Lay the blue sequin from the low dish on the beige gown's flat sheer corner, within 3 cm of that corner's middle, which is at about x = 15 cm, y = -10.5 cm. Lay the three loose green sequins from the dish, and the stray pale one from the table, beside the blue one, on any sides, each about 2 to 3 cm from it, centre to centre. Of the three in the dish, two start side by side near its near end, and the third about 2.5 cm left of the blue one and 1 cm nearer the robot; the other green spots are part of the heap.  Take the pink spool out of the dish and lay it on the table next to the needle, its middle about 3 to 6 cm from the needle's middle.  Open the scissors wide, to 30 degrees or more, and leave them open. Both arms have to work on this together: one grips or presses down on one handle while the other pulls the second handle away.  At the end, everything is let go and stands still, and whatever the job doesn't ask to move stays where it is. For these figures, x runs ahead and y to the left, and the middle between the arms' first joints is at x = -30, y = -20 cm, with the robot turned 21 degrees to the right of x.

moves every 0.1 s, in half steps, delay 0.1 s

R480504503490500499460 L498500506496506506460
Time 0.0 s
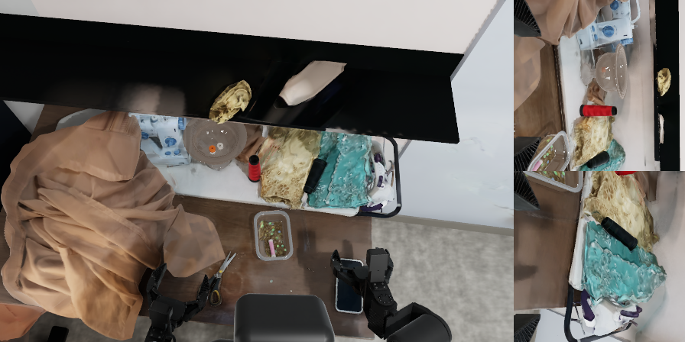C563 R572780335496559581600499506108e591764214 L457776322525523594596503474108e429728184

R459510507480500499460 L497500514489512511460
R438496526480500501460e467546654 L498496522487518517460e413498534
R432498531476500500460 L498492526487520519460e403502545
R447508518476498500460e573480599 L497492520493514516460
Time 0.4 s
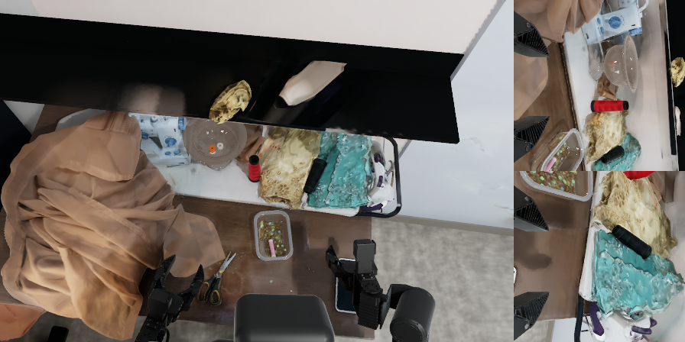C563 R564782335497568573600499505067e587770231 L457777324530534589593508465068e421728187

R437516514468498498462e642430612 L495492520493514516460
R433522511466496494475 L496500522485518519468
R456516505478494492488 L498490522491514513482
R461514509479496490500e574392617 L498486524493514514493
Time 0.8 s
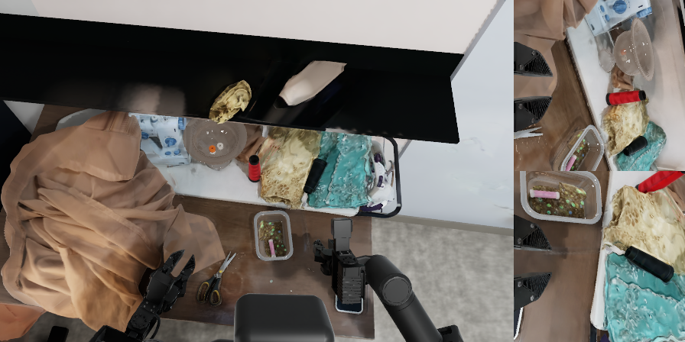C563 R552785338496581558600501506026e608758253 L455778327534546582588515455023e409731195

R441514512472498496500e544382643 L496498522487518517500e437524572
R463508513480498493500e522408612 L498488522493516516500e443514562
R463510517480500493500 L496488522493514516500
R443518514472500496500 L496496522487518517500
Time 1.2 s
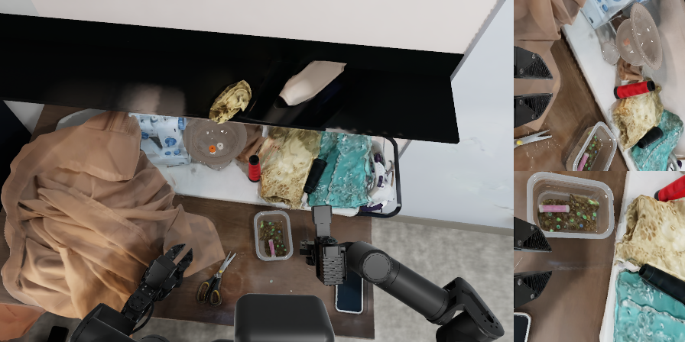C563 R542788339497590543600500506024e615741274 L455778331537556574581519445019e400735207

R455510517482498497500 L496488524493514514500
R459510519482498497500 L496488528493514516500
R445524512472500498500e443472572 L496496524487518517500e444492612
R455516515482500497500e454468559 L494488526493514514500e454482589
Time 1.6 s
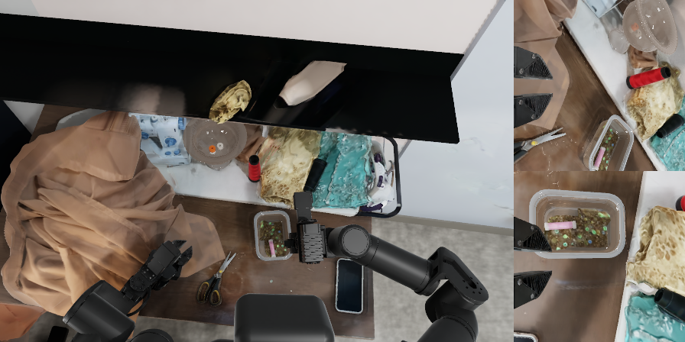C563 R532792340498597526600500507024e608734289 L455778333538567563572520434019e391738223

R465516514486500497500 L488492525495510514500
R465520508482500499500 L493496520493510514500
R463520507482500499500e457476541 L494494522493510514500
R471516508486500499500e465466538 L497496518495508510500e474460560
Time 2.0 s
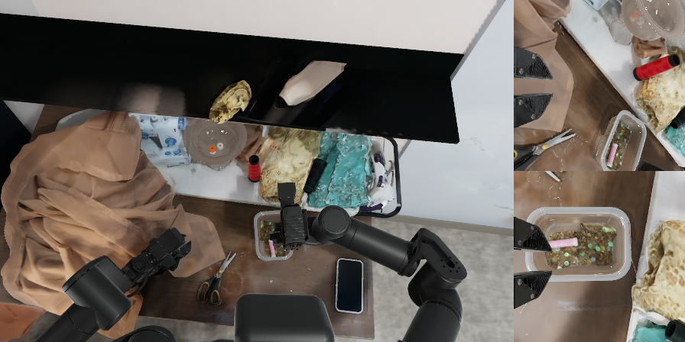C563 R524796342499599513600500507024e599731298 L453778337537575555564522427019e384734239

R487506509494500498500 L495496514500506506500e480460533
R489506507494500498500 L493498510498504506500
R486510503492498499500e480472521 L498502506496504506500
R488510503494498500500e482464523 L495498510498504506500
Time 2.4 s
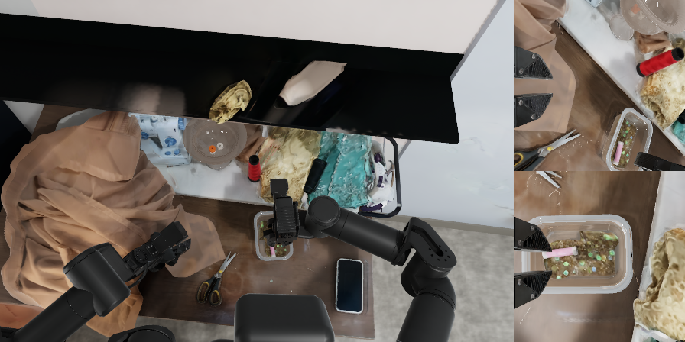C563 R520798342499600506600500507024e594726303 L453777339536578552560523423019e380728247

R495504508496500498500 L495500508e488468521
R492504505 L498500506498502504500e488464521
R490506503496500500500 L496500506496502506500
R488508501494500500500e481466519 L496500506498504504500
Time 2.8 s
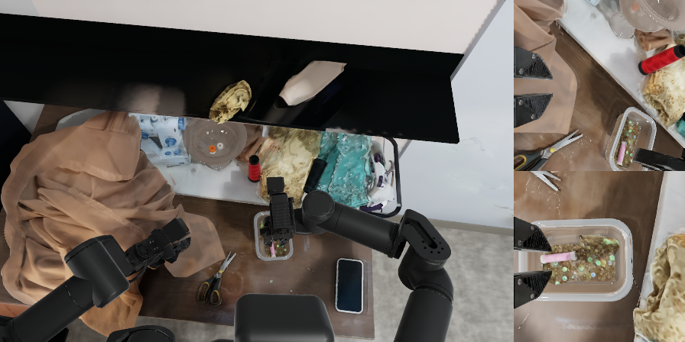C563 R518800343500600503600500507024e591722306 L453777339535580549558522422019e378723252

R492506501e483460519 L495498508
R503498508
Le497486508
Le497488508
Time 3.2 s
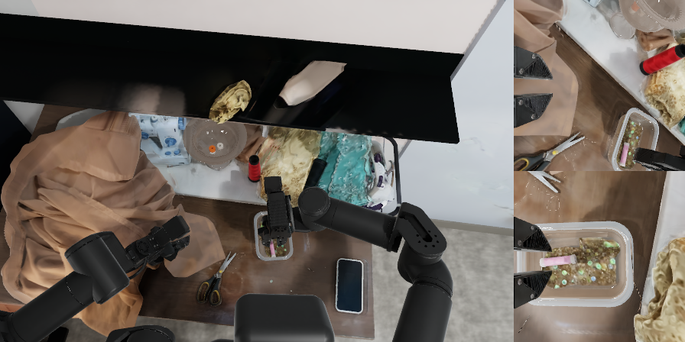C563 R517801343500600501600500507024e589718308 L453777340535580548557523421019e378721253

L496500504
hold
hold
hold
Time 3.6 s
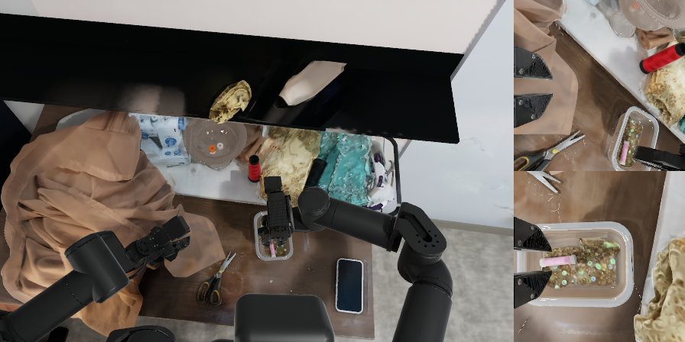C563 R517801343500600500600500507024e589718308 L453777340535581548556523421019e377720254

R498506498
R498510496
R500512494
R501514492e496488504
R499514492e496486506
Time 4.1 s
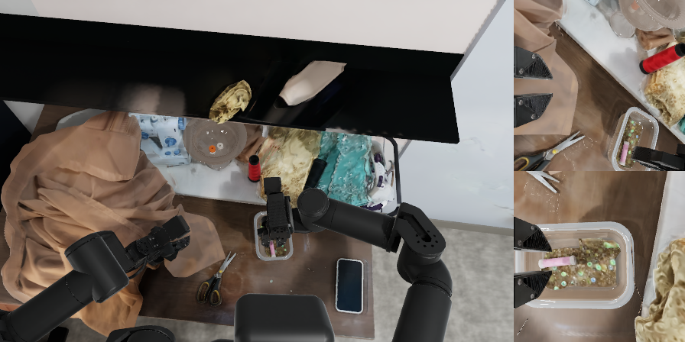C563 R517802343500600500600500507024e589718309 L452777340535580548556523421019e377720254

R502510496500498498500
R500512494
R500512494
R500514494
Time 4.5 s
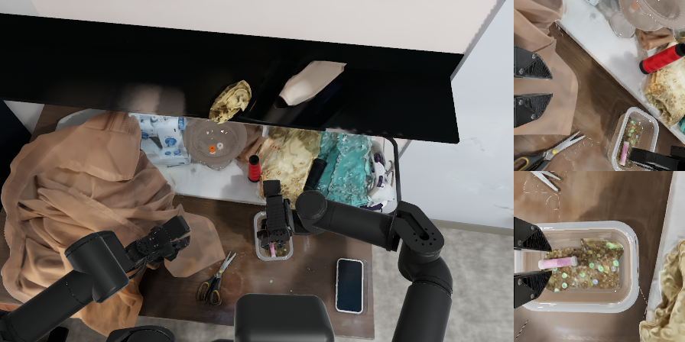C563 R517804342500600500600500507024e588716309 L453777340535580548556523421019e377720254

R498510494
R498512494e496492504
R500514496e496492504
R502512498
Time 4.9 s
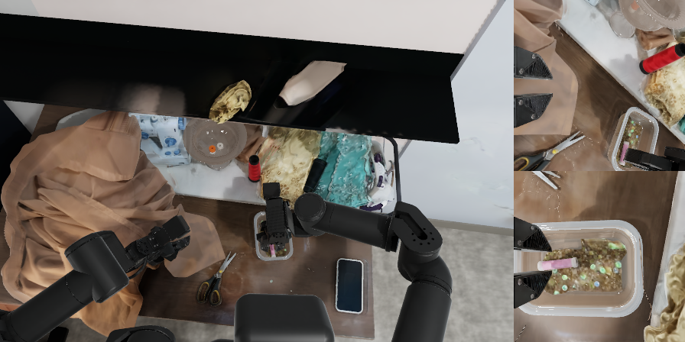C563 R516807341500600500600500507024e588717309 L453777340535580548556523421019e377720254

R500512498
R500512498500498500500
R502516496
R502516496
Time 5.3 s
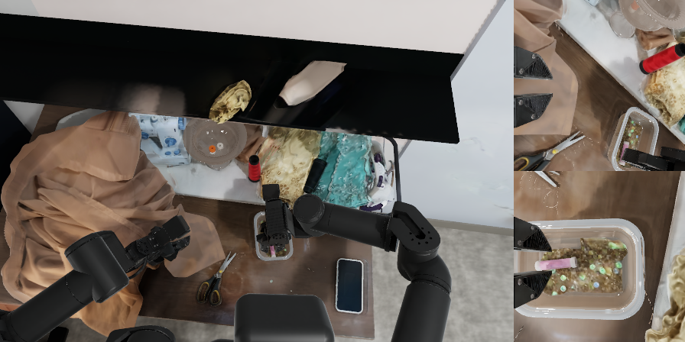C563 R516809341500600500600500508024e587717309 L453777340535580548556523421019e377720254

R500516496
R500514496
R500512496
R500512496
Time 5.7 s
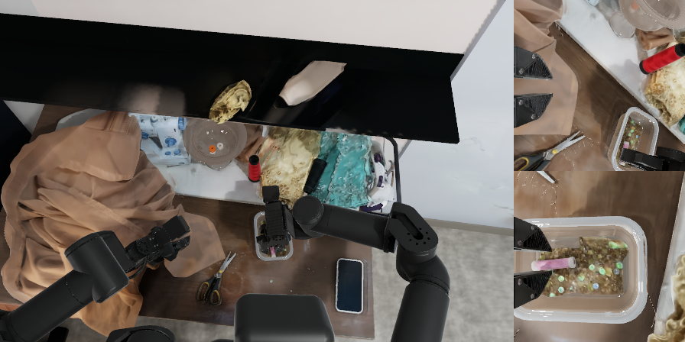C563 R516811341500600500600500508024e587718309 L453777340535580548556523421019e377720254

R500514498
R500516498
R502516496
R500514496
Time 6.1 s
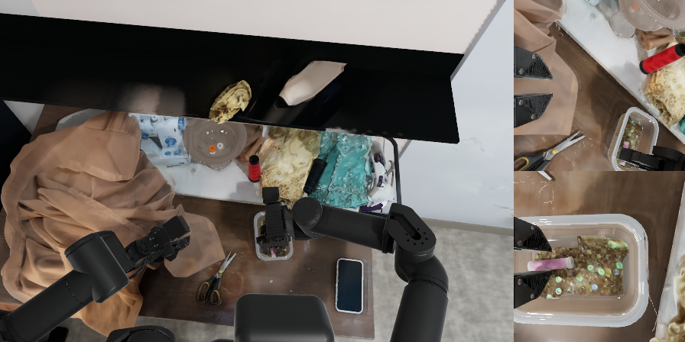C563 R516813341500600500600500508024e586719309 L453777340535580548556523421019e377720254

R500510498
R500504498
R502502496
R502502496
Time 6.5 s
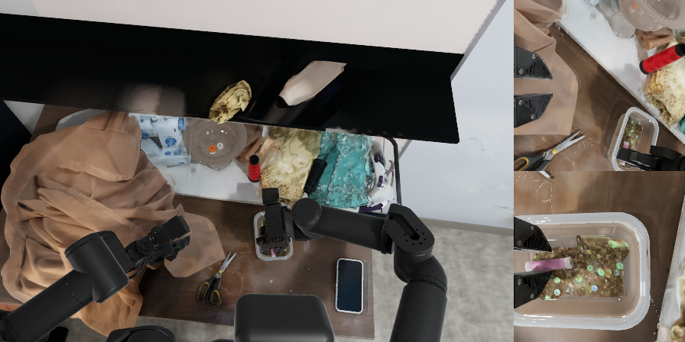C563 R516814341500600500600500508024e586719309 L453777340535580548556523421019e377720254

R502502498
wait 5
R500500500500500500484
R500500500500500500484
R500500500500500500489
R500500500500500500495
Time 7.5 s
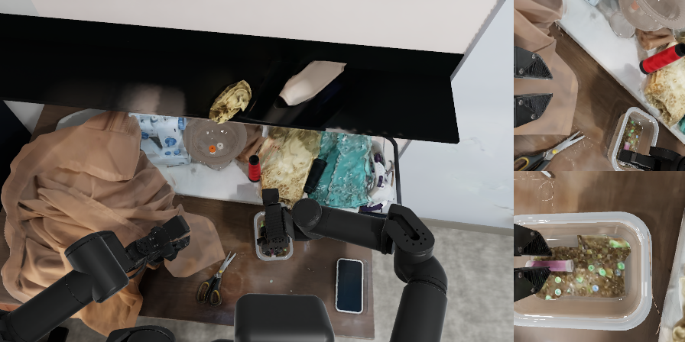C563 R516815341500600500600500508013e586719309 L453777340535580548556523421019e377720254

R500500500500500500495
R500500500500500500495
R500500500500500500504
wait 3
R500472504
R499444508
R504412506
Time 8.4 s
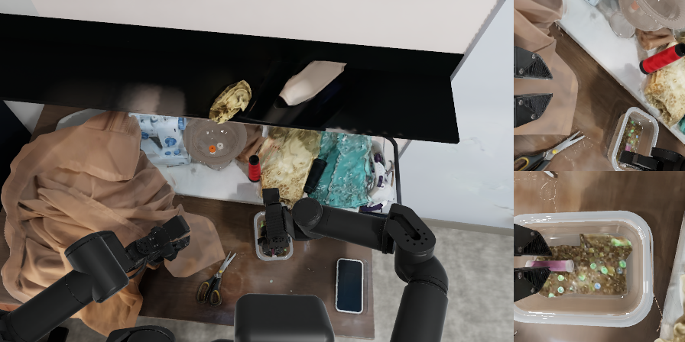C563 R517812340500600499600500508014e587718309 L452777340535580548556523421019e377720254

R512398497502498500490
R526432474502496500490
R533468456502496502504
R540490443500496500500
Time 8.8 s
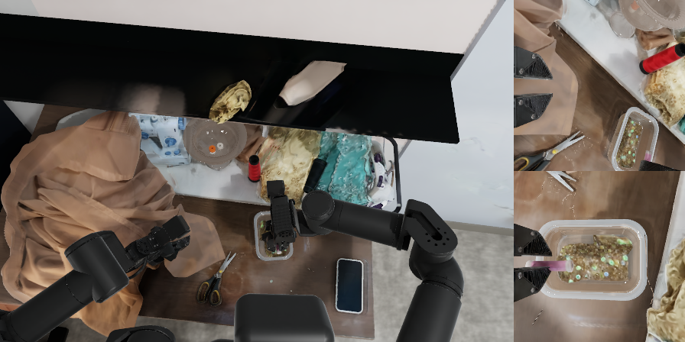C563 R520797337500600500600500510013e594711307 L452777340535580548556523421019e377720254

R540508445500496500500
R538524445500494500490
R538530445
R531542452498496500504
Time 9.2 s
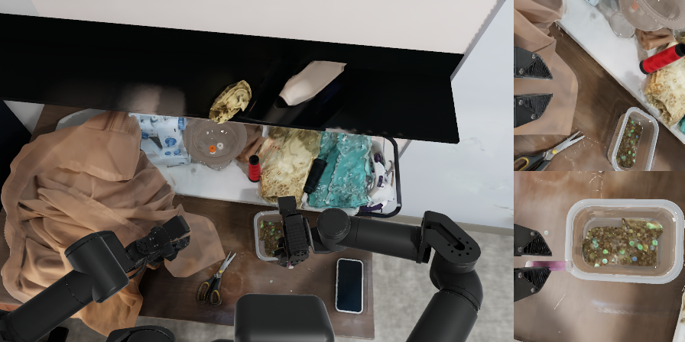C563 R529799327500600500599500513013e603712302 L452777340535580548556523421019e377720254

R525550464
R518548469e511508491
R514538475498498500490e506502494
R511520489
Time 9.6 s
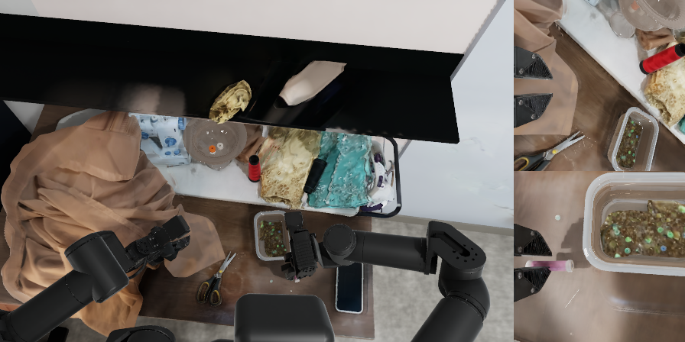C563 R533809320500600500599500515014e608715298 L452777340535580548556523421019e377720254

R504518494500498500504
R500520496
R502522494
R500518496500500500490
